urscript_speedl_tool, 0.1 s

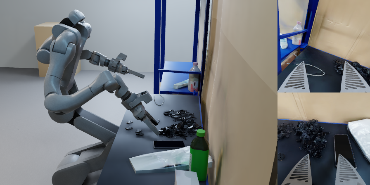R 93 752 1516, 64 77 7, 5 6 -100, 89. L 27 627 2028, 93 35 -11, 1 -32 -95, 119. Camera 813, 0 34 94, 100 0 0

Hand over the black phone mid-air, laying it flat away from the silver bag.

speedl(in_tool([-0.032, 0.046, 0.004, -0.03, -0.17, 0.10]), a=5) # right
rq_move(66) # right
speedl(in_tool([0.000, 0.000, 0.000, 0.00, 0.00, 0.00]), a=5) # left
rq_move(2) # left
